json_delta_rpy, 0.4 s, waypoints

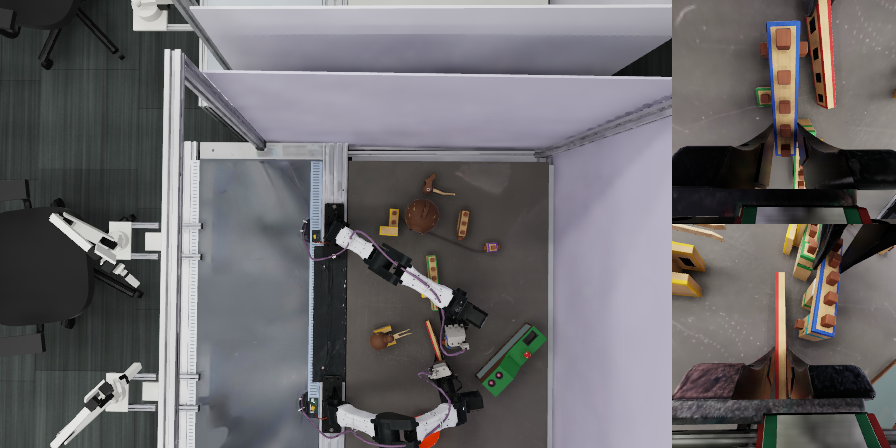R 371 -126 31, -19 85 -50, 92 32 20, 16. L 396 26 57, 4 -48 -87, -99 -11 2, 31. Camera 56 289 2009, -3 2 -100, 100 1 -3

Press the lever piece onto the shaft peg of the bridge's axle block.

{"right": {"position": {"x": 11.5, "y": 0.2, "z": 7.0}, "rotation": {"roll": -0.2, "pitch": -1.3, "yaw": 0.0}, "grip": 0.00}, "left": {"position": {"x": 0.0, "y": 0.0, "z": 0.1}, "rotation": {"roll": 0.0, "pitch": 0.1, "yaw": 0.0}, "grip": 0.00}}
